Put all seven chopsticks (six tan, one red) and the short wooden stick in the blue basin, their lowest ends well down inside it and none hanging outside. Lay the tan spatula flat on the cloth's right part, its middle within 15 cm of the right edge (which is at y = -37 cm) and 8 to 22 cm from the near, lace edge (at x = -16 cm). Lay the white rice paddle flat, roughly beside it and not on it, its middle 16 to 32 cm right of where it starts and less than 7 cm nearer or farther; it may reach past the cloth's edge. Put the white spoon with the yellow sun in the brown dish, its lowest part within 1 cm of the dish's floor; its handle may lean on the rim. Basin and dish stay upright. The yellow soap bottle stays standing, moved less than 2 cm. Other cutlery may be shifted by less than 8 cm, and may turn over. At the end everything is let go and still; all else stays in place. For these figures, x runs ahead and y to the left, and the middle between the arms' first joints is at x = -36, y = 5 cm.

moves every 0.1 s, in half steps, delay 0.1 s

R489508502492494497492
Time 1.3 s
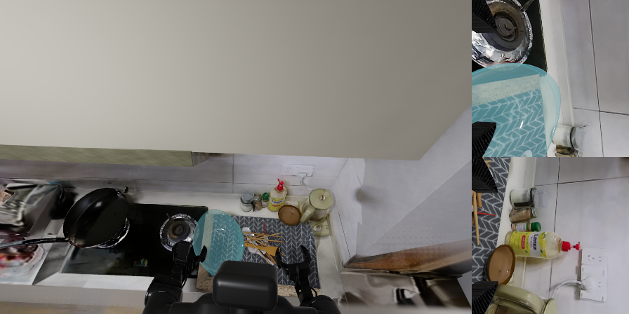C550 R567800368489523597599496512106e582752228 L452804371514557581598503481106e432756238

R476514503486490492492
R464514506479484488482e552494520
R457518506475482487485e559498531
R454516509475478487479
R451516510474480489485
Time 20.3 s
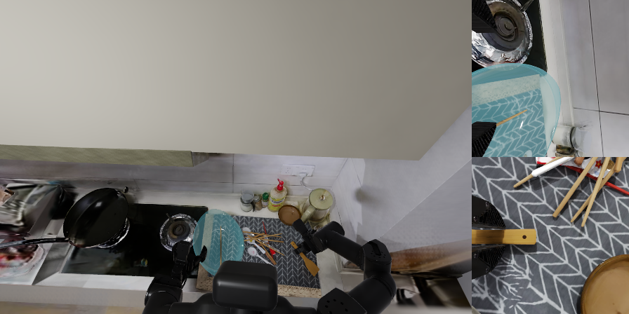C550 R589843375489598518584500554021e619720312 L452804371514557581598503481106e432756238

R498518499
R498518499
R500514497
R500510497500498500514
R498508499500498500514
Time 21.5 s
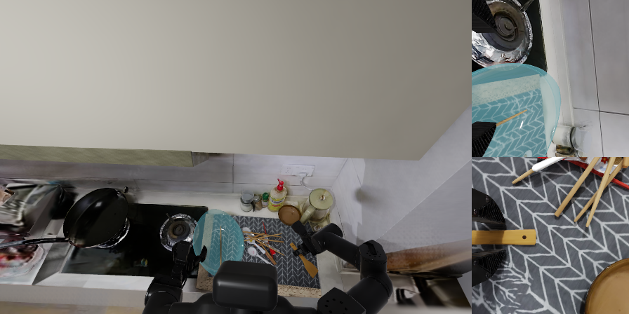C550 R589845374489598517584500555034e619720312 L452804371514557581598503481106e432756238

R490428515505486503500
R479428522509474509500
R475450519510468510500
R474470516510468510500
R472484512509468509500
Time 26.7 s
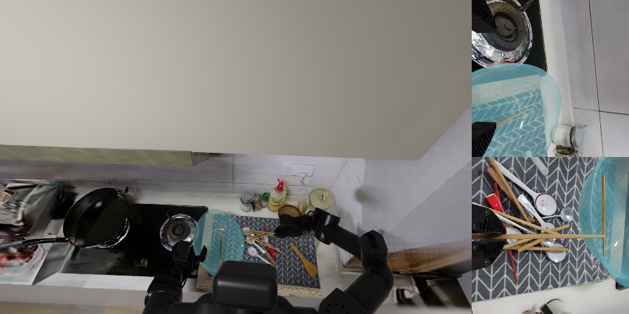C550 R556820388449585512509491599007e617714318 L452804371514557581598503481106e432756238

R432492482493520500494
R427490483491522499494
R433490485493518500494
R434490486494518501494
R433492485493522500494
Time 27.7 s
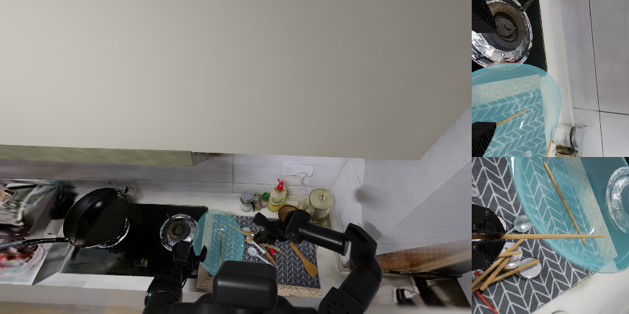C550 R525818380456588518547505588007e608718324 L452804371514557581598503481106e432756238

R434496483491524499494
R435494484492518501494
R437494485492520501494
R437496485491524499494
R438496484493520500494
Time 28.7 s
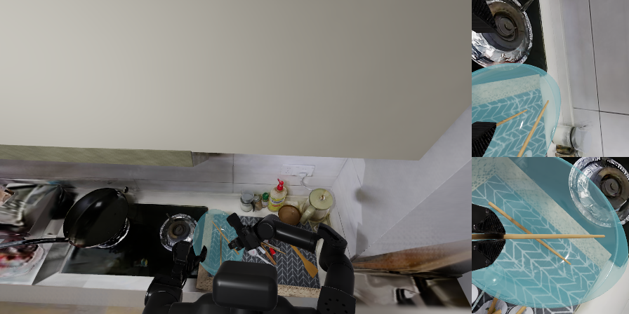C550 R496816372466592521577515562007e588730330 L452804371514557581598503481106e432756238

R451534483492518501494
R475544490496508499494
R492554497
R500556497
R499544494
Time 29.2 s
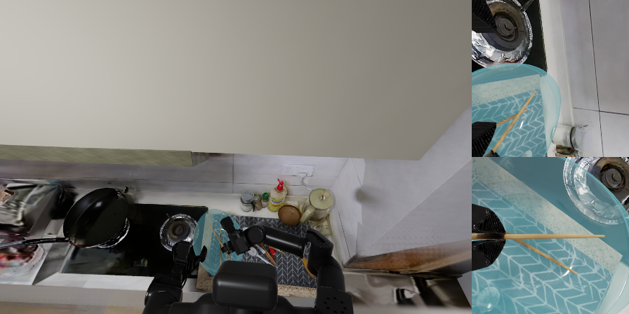C550 R488828370468593520582517554007e579737329 L452804371514557581598503481106e432756238

R500534497
R498528499
R500524500
R500520497
R500518497
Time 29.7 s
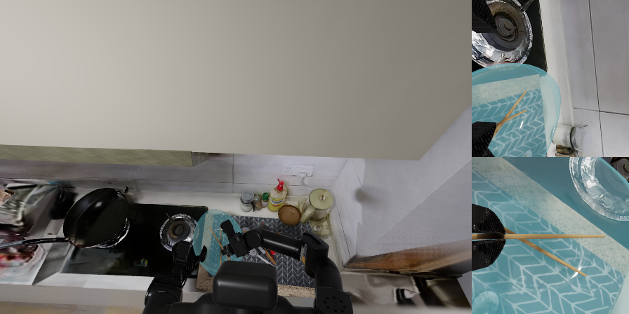C550 R488834370468593520582517554007e577739328 L452804371514557581598503481106e432756238

R500518497
R498516499
R498512499
R498508499500502500514
R500506500500502500513
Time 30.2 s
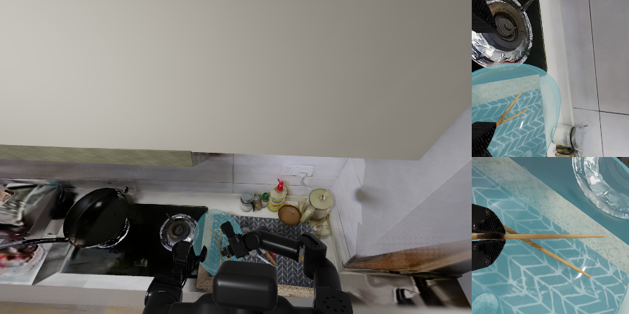C550 R488838370468593520582517554007e575740327 L452804371514557581598503481106e432756238

R500504500500500500510
hold
hold
hold
R504474501
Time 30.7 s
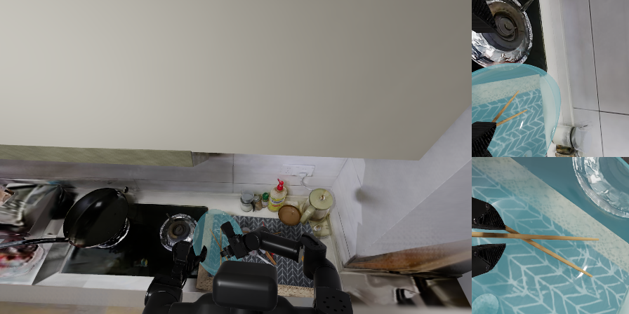C550 R488838370468593520583517554018e576740327 L452804371514557581598503481106e432756238

R509446501
R516414511
R522396513503500502500
R542422513509498504500
R559454510513494506500
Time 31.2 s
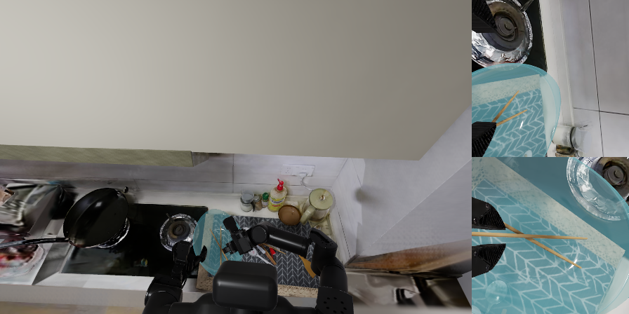C550 R493820370467592521582517555018e587735327 L452804371514557581598503481106e432756238

R566476500511494505500
R564486499511496505500
R567496498513496506500
R572506495511494505500
R572508492511494505500
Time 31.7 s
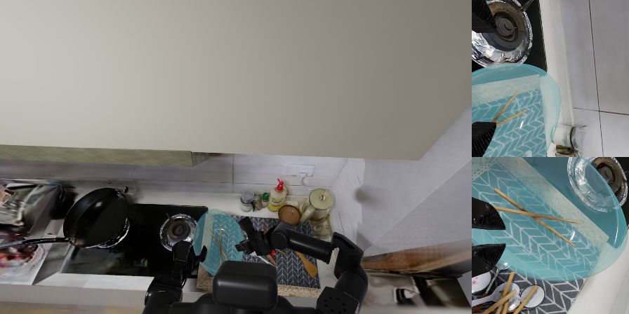C550 R511817371461587529578514561018e605730320 L452804371514557581598503481106e432756238

R573506493511494505500
R573508490509492504500
R573510493510490500500
R573512493508490499500
R572512495507490497500
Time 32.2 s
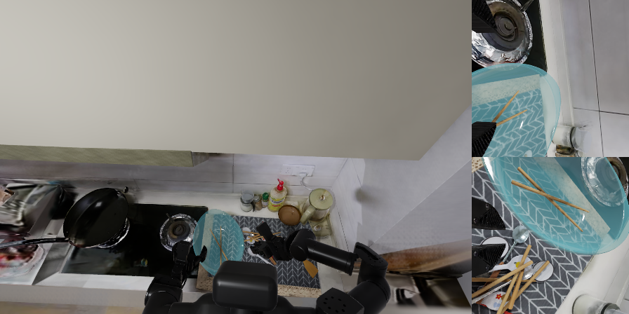C550 R527818370456583534572510568018e618725310 L452804371514557581598503481106e432756238

R572514495506486495500
R572514495506484495500
R573512497505486493500
R576516500504484491500
R575514501507482490500
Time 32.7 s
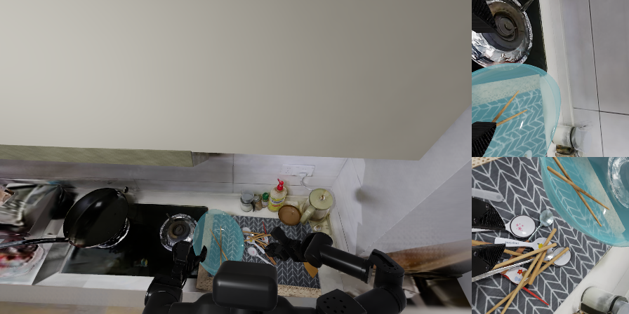C550 R547822369455583532560503580018e626719302 L452804371514557581598503481106e432756238

R575514501507484490500
R573516497504484491500
R569514499504484491500
R563512500505488493500
R548510502503490495500
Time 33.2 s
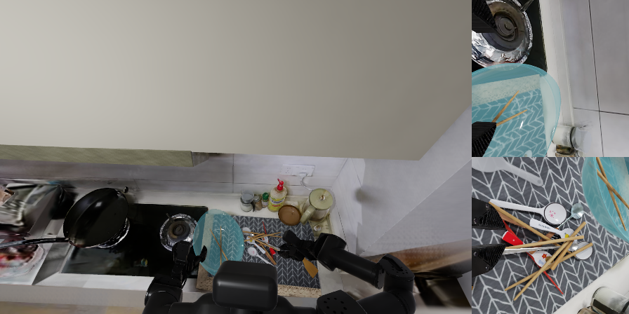C550 R564826368456585529547494588018e629715297 L452804371514557581598503481106e432756238

R539510500502492494500
R532506500502494497500
R529504501502494497500
R524504500502496497500
R519502501501496498500
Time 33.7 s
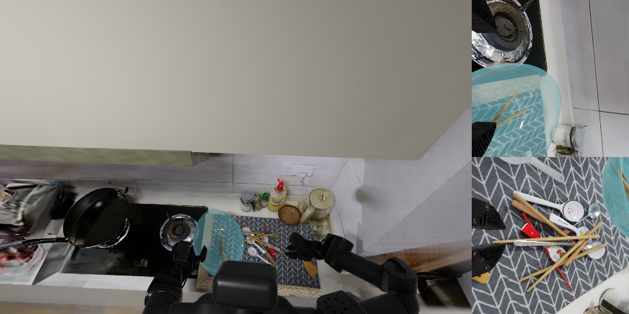C550 R571828368457586528541492591018e630714296 L452804371514557581598503481106e432756238

R519502501
R519504501502498497500
R516504501502496497500
R514502500
R512500501
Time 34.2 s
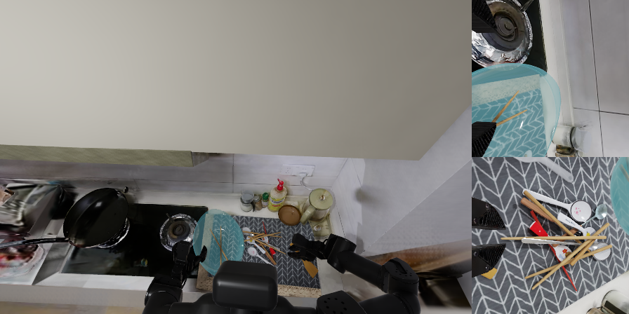C550 R575828368458586527538490592018e630714295 L452804371514557581598503481106e432756238

R504500501
hold
hold
R489526509
R476552517
R480542508
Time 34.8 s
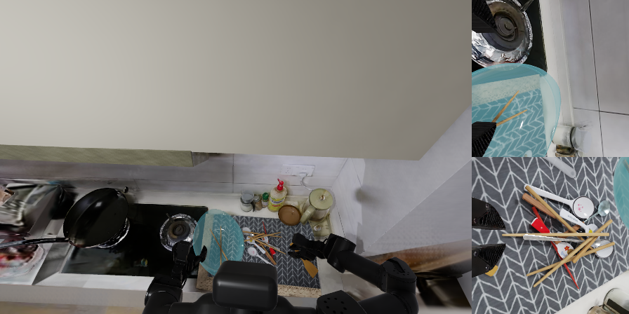C550 R574832370458586528538489592018e629716297 L452804371514557581598503481106e432756238

R481542506
R477554518
R476546510
R485534504
R490532508
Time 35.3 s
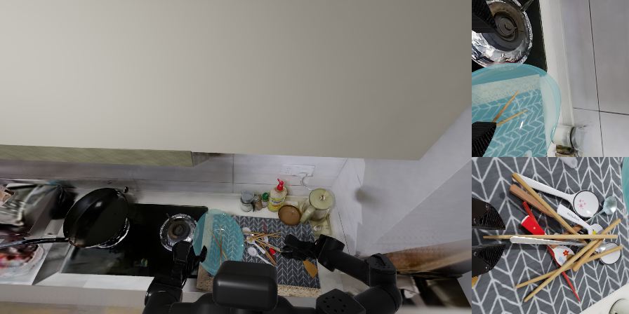C550 R569843373458587527538489592018e623724303 L452804371514557581598503481106e432756238

R489520505500498500482
R496508499500500500482
R501502498500500500489
hold
hold
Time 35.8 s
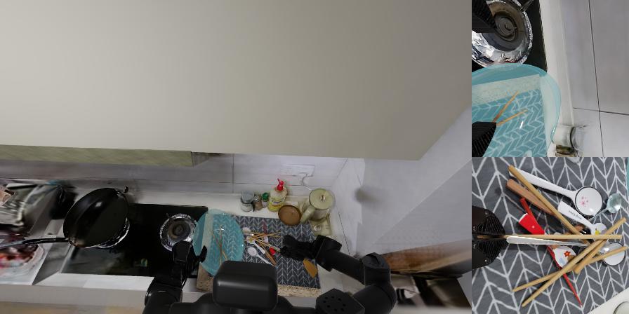C550 R567846374458586527538489592004e621726304 L452804371514557581598503481106e432756238

hold
R499478487
R497456476
R496422485
R495402494
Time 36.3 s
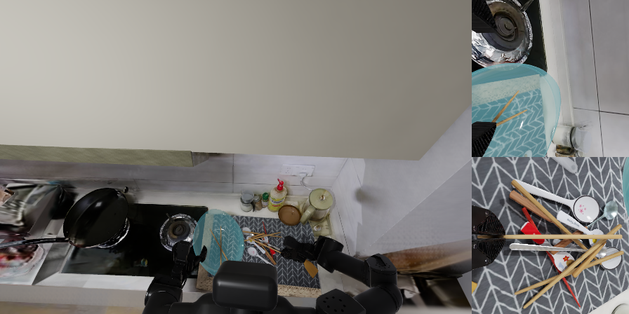C550 R567838369458587526538490592004e625721301 L452804371514557581598503481106e432756238

R495400504
R494406505
R495444507
R497478508
R499496502
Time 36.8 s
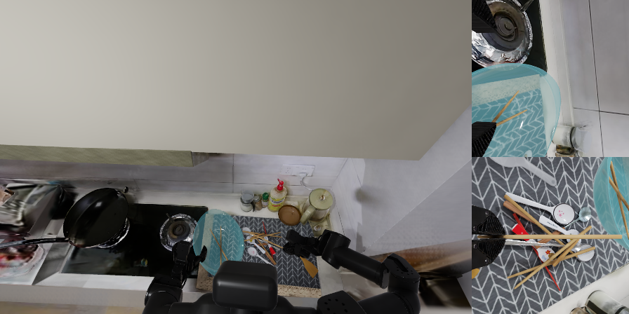C550 R567822370458587527537490592004e630713297 L452804371514557581598503481106e432756238

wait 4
R472496498498506499497
R443494494497512498497
R418488491496512499497
R420488493496512499497
R423490492497510500497
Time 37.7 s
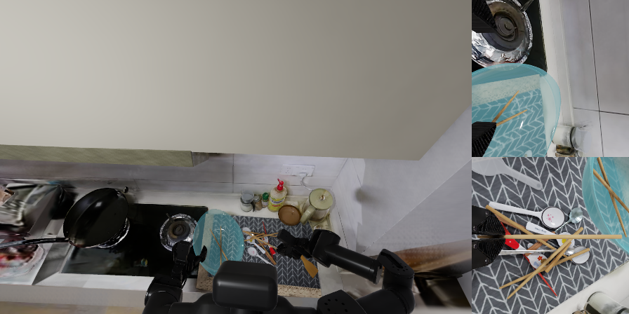C550 R554821368463588528547492588004e627715302 L452804371514557581598503481106e432756238

R452494496
R453496494497506500497
R443496491495512497497
R419490490496512499497
R449494496497506500497
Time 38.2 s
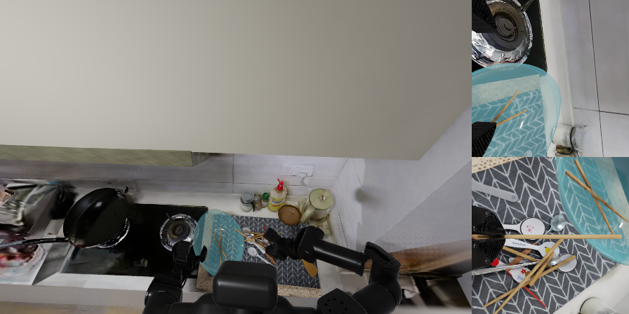C550 R540819366467590529556494583004e621720309 L452804371514557581598503481106e432756238

R453496494497506500497
R443496491496512499497
R420494488494512501497
R453496497498508499497
R453496497498508499497
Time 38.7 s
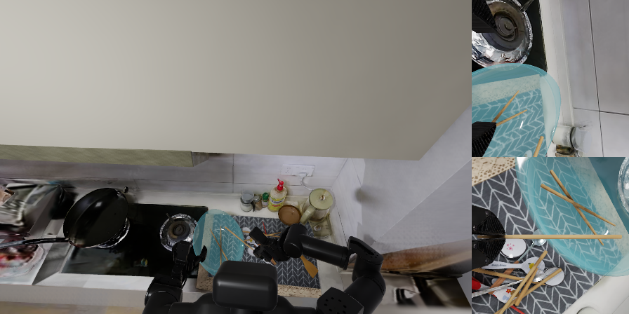C550 R526818364469591529562496579004e612726316 L452804371514557581598503481106e432756238

R441498493496512499497
R420494488494512501497
R456498493496508499497
R453498494496506499497
R443498494497512498497
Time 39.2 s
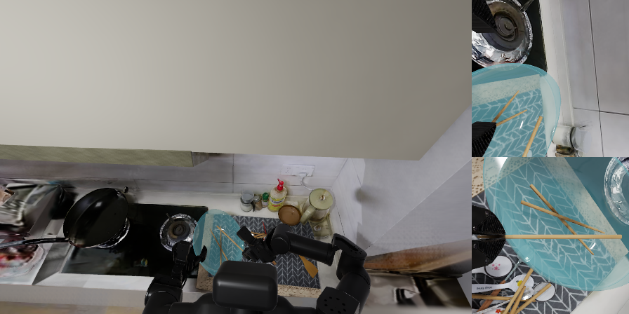C550 R514817363474592528569497572004e601732321 L452804371514557581598503481106e432756238

R420494488496512499497
R454498492497508500497
R455504495497508500497
R444512493495512497497
R427512485493512500497
